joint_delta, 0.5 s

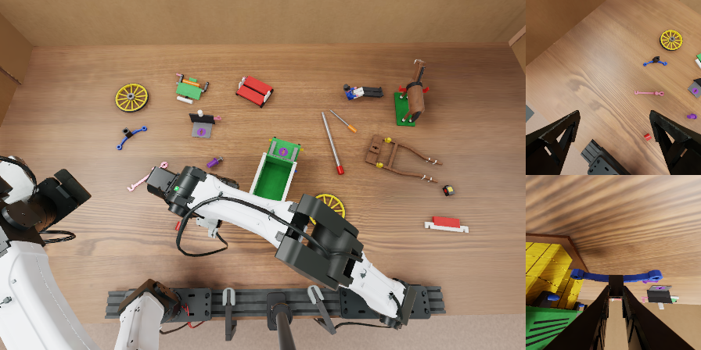R joints 64 134 109 -64 30 -99, 281 117 66, 45 -22 -87, 32 94 -7, 17. L joints 40 62 62 -58 0 0, 202 427 231, 39 34 -85, 65 -76 0, 92. Camera 59 26 791, 32 0 -95, -2 -100 0

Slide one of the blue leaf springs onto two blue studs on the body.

R461347528409422539483
